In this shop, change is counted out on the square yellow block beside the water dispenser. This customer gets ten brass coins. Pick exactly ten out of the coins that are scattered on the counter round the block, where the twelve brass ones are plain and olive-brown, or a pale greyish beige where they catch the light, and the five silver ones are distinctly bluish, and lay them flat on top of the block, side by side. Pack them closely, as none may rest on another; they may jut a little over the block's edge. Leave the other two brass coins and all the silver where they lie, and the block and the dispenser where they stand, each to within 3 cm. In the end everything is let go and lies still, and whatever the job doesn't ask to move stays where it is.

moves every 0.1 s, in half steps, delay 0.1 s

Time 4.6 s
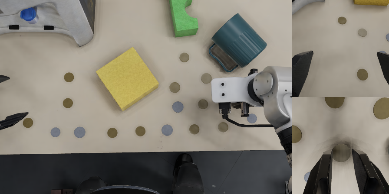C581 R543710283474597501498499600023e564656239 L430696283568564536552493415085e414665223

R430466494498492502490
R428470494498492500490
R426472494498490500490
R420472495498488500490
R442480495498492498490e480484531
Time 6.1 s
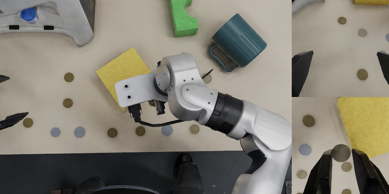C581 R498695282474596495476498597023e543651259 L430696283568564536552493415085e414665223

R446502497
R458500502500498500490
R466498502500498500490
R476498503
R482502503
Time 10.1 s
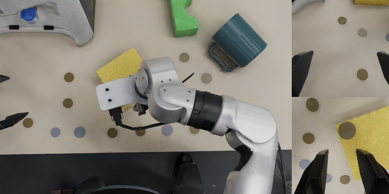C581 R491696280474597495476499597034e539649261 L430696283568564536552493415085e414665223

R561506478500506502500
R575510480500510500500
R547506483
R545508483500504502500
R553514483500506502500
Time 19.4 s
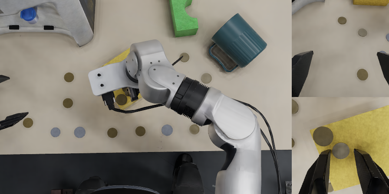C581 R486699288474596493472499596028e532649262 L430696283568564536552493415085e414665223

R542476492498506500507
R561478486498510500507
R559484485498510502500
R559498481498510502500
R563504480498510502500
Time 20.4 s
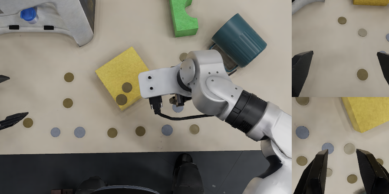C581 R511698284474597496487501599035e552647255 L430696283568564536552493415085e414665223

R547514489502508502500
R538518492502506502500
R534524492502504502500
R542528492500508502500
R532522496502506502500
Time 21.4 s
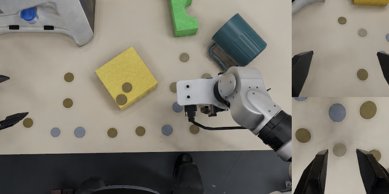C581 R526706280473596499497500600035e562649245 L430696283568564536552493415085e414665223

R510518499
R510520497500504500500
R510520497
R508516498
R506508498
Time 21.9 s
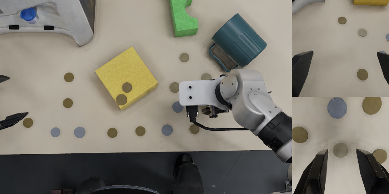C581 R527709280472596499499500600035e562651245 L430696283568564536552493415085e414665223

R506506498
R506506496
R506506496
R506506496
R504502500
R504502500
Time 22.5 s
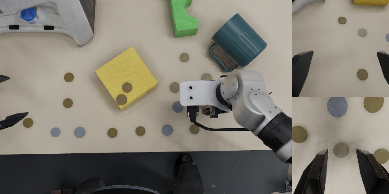C581 R528710280472596499499501600035e562651244 L430696283568564536552493415085e414665223

hold
hold
hold
hold
R502508502
R502516502
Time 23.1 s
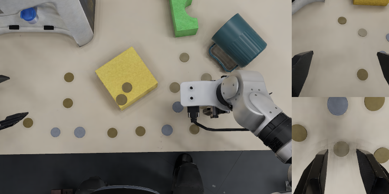C581 R528710280472596499499501600035e562652244 L430696283568564536552493415085e414665223

R502520502
R500518500
R500510500500498498478
R500508498500500498478
R500506498500500498486
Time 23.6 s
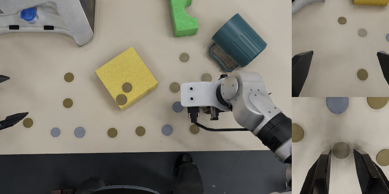C581 R528712280472596499499501600024e562653244 L430696283568564536552493415085e414665223

R500506500500500498492
R496490502500500498492
R494472502500498498492
R467448510500492500490
R441432517498488502490
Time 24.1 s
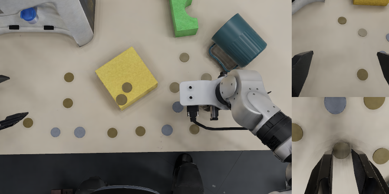C581 R528710281474597500498500600022e561652246 L430696283568564536552493415085e414665223

R423440522498486502490
R425454520498486502490
R429464520498488500490
R455474515496492500490
R453480519498492498490
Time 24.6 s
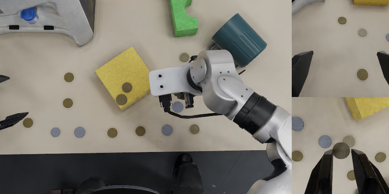C581 R512699286473596497486500599022e552648254 L430696283568564536552493415085e414665223

R445482523498490498490
R426480528500486500490
R451486523500492500490
R455492521500492500490
R457496521500492500490
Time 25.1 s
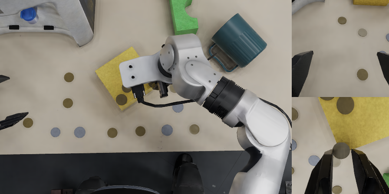C581 R499696290474596493479501598022e539647261 L430696283568564536552493415085e414665223

R451498521502492500490
R465498520502494500490
R471498518
R481496513
R486500509
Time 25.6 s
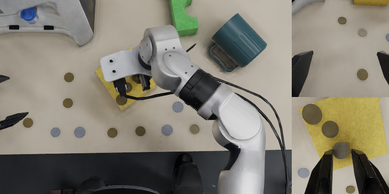C581 R490697293474596492474501596022e531648263 L430696283568564536552493415085e414665223

R490504507502498498490
R488506505
R490508507500496498490
R490508507e482492501
R490508507e482492501
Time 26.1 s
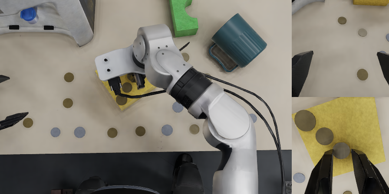C581 R489699294475596492473501596022e527648263 L430696283568564536552493415085e414665223

R492502502
R492500498
R494496498
R494496498
R494496498
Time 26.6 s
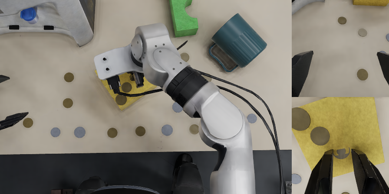C581 R488701295476597493473500596021e525648263 L430696283568564536552493415085e414665223

R496496498
R498496498
hold
hold
hold
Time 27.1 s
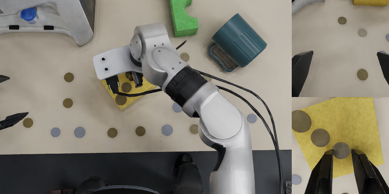C581 R488700295475597492472501596021e525648263 L430696283568564536552493415085e414665223

R500500500502498500514
R500500500502498500507
hold
hold
hold
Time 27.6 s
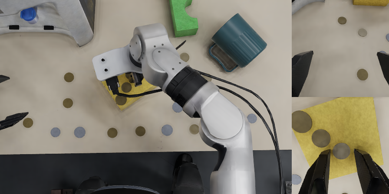C581 R487700295475597492471500596029e526647263 L430696283568564536552493415085e414665223

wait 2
R502500502
R502498502
R504484498500502500500
R508470496
R527468474498508502507
R542472456498510504507
R538482456498508502500
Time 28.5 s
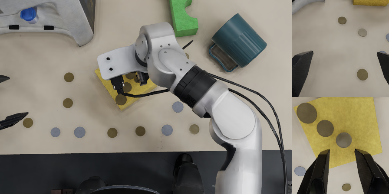C581 R492696294476597495475499597032e531645263 L430696283568564536552493415085e414665223

R531498448498506502500
R537512446498508504500
R555516445498514504500
R534510456498508504500
R530512458498508504500
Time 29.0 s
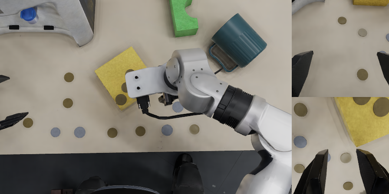C581 R505697283475597496484500599035e548645257 L430696283568564536552493415085e414665223

R538520456500510504500
R551526449500514502500
R534518460500510502500
R528518464500508504500
R526522468500506504500
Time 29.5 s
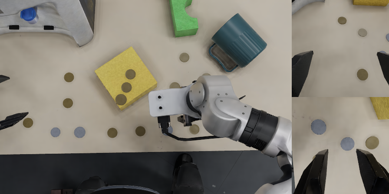C581 R514702275475597498493500600035e558647250 L430696283568564536552493415085e414665223

R530522468500506504500
R519518475502504504500
R517514479
R507508486
R505508488500502502500
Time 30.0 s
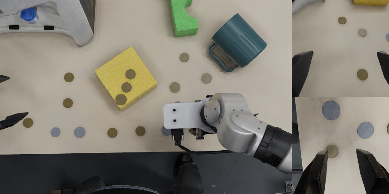C581 R521707269475597500497500600035e563649244 L430696283568564536552493415085e414665223

R503510490
R507512488
R507512490
R507512488
R507512488498502502500
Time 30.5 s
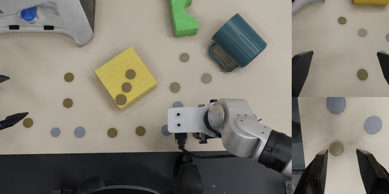C581 R522708267474597500499500600035e565649242 L430696283568564536552493415085e414665223

R505510490
R502506492
R500502496
R500502496
R498502496
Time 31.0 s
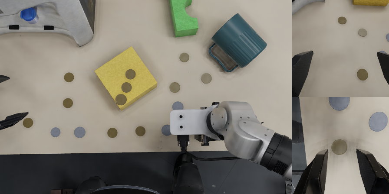C581 R523710266474597500499500600035e565649240 L430696283568564536552493415085e414665223

R500502496
R498502496
hold
hold
hold
hold
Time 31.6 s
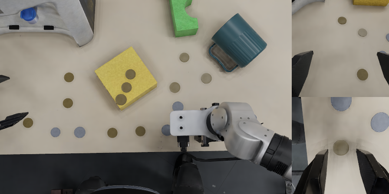C581 R523710266473596499499500600035e565649240 L430696283568564536552493415085e414665223

hold
R500508500
R498516500
R500520502
R504518504
R506512504502500498478
R504508502502498500478
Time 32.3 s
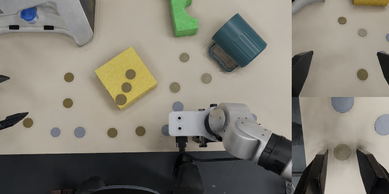C581 R522712266472596499499501600027e565651241 L430696283568564536552493415085e414665223

R504506500500500498486
R506506502502500498492
R502490502500500498492
R498476504500498498492
R479454517500492498490
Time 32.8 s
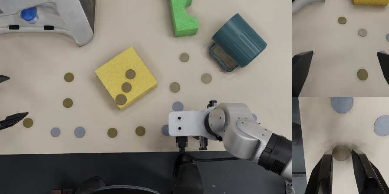C581 R523711266473596500499500600021e564650242 L430696283568564536552493415085e414665223

R459440526500488500490
R444444535498486500490
R444454537496488500490
R446462541498488500490
R448470543498486498490
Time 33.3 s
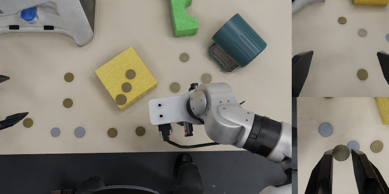C581 R510700274473596497486500599021e556647251 L430696283568564536552493415085e414665223

R445474547498486498490
R445476549500486498490
R468484536502492498490
R474492534502494498490
R472496532502494500490
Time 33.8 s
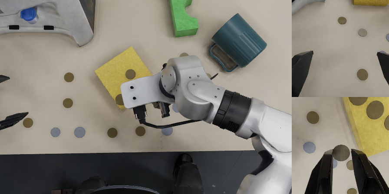C581 R500697281474596492478502597021e545645259 L430696283568564536552493415085e414665223

R466496534504492500490
R476494531
R479494525504496500490
R487492519
R493498516
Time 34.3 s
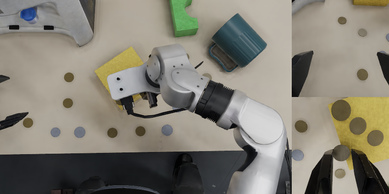C581 R494697285474596491473501596021e539646261 L430696283568564536552493415085e414665223

R495502514
R493506512502498500490
R493508510
R493508512502496498490
R495504510
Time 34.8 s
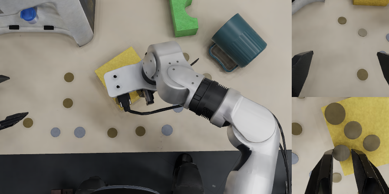C581 R492700286474596491472501596021e537647262 L430696283568564536552493415085e414665223

R498500508
R502496508
R500494506
R500494506
R500494506
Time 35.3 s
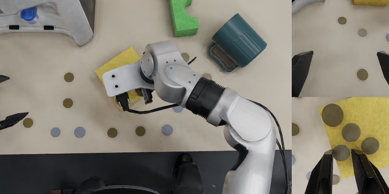C581 R492700287474596491471501596021e536648262 L430696283568564536552493415085e414665223

R500494506
R500496504
hold
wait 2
R500500500500500502514
R500500500500500502507
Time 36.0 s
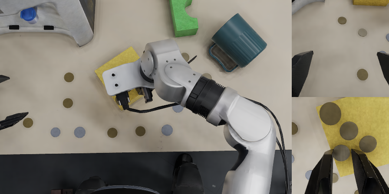C581 R492700287475596492471501596023e536647262 L430696283568564536552493415085e414665223

hold
hold
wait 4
R500498500
R510486501500504500500
R518472501500506500500
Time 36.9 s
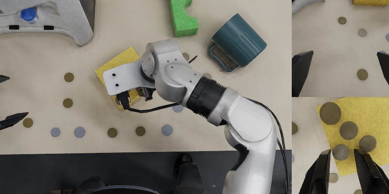C581 R493699288474596492472500596028e538647261 L430696283568564536552493415085e414665223

R546476505500514498507
R562486504500520500507
R568496504498522500500
R556520503498520502500
R542534502498518502500
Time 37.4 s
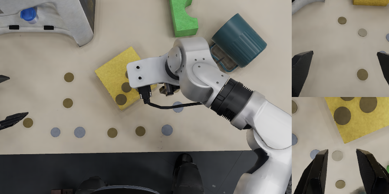C581 R505697289475597496484500599035e545645259 L430696283568564536552493415085e414665223

R532540502500516502500
R526532504500514500500
R518524503500510500500
R512522503500508500500
R508520504500508500500
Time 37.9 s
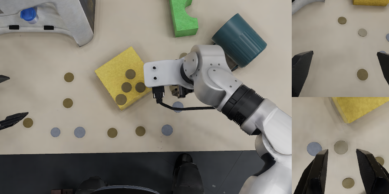C581 R511705289474597498494500600035e549649256 L430696283568564536552493415085e414665223

R504520504
R502518502
R504518502500504500500
R504518500
R502518500
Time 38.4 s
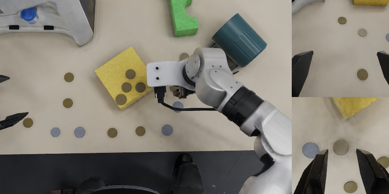C581 R512709290473596499498500600035e549651256 L430696283568564536552493415085e414665223

R502510500
R502506500
R502504500
R502504500
R502504500
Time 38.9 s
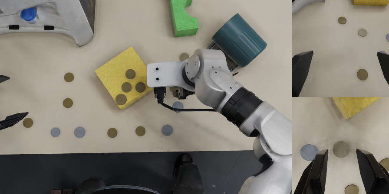C581 R512710290473596499498500600035e549652256 L430696283568564536552493415085e414665223

hold
hold
hold
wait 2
R502508500500502500500
R502516500
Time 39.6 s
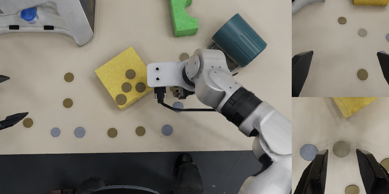C581 R512710290473596499498501600035e548653256 L430696283568564536552493415085e414665223

R502518502
R502514502
R502508504502500500478
R502506502502500498478
R504506500500502498487
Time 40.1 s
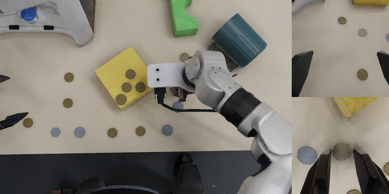C581 R512712290472596499498501600023e548654256 L430696283568564536552493415085e414665223

R504506502500502498490
R502490502502500498490
R502474502502498498490
R494444502500488498490
R482418505500480500490
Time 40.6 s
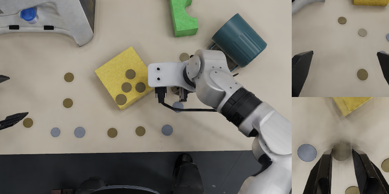C581 R512709290473596499497500600023e547651257 L430696283568564536552493415085e414665223

R459414510500474500490
R441422513500470500490
R437458516500476500490
R455486517500484498490
R467502516500490498490
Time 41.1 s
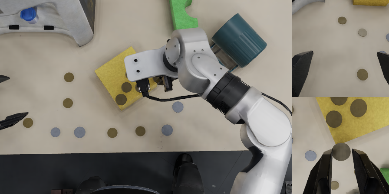C581 R501696292473596493479501598023e541645261 L430696283568564536552493415085e414665223

R475500517502492498490
R483500515
R491504511
R494508508502498500490
R494510508
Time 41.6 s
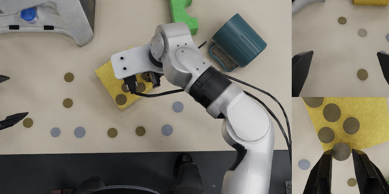C581 R496697294474596491474501596023e534646262 L430696283568564536552493415085e414665223

R496512506502496500490
R496514506
R498512506
R498508504
R502502504
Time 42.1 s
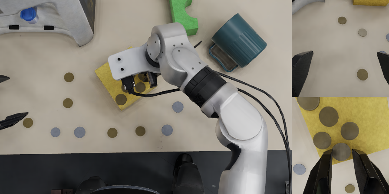C581 R494700295473596491472501596023e532648262 L430696283568564536552493415085e414665223

hold
hold
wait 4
R500498502502498500514
R500498502502498500505
hold
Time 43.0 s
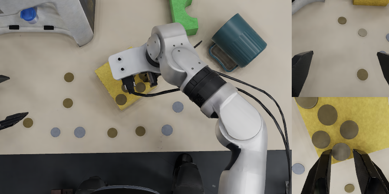C581 R495700295474596492472501596029e532648262 L430696283568564536552493415085e414665223

hold
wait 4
R500498500
R508488498500502500500
R516480495498506500500
R537474486498514504507 L500508492498502506460e492482492
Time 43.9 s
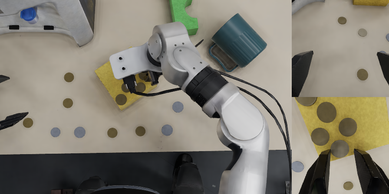C581 R497698296475597494473499596028e535647262 L430696283568564536552493415085e413664223

R553474477496520508507 L499514484495504512460e489476489
R541480478497516510500 L503512484497506510464
R536488472497516512525 L507514486495508514483
R546488471497522514525 L503518482493510520494
R551490475497522512515 L499518482491510523500
